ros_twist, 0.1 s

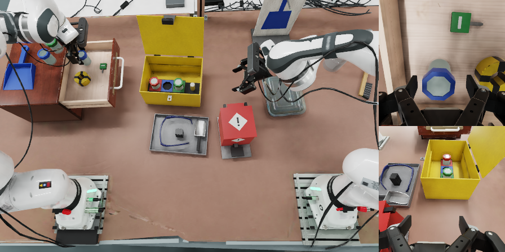R 455 -149 171, 7 70 -71, 99 -10 0, 88. L 605 532 176, 0 0 -100, -100 -5 0, 76. Camera -39 5 1038, 32 4 -95, -1 -100 -5

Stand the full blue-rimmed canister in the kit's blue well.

right_twist: {linear: {x: 0.000, y: 0.000, z: 0.000}, angular: {x: 0.00, y: 0.00, z: 0.00}}
right_gripper: {position: 0.088}
left_twist: {linear: {x: 0.005, y: 0.002, z: 0.002}, angular: {x: 0.03, y: -0.02, z: 0.00}}
left_gripper: {position: 0.036}
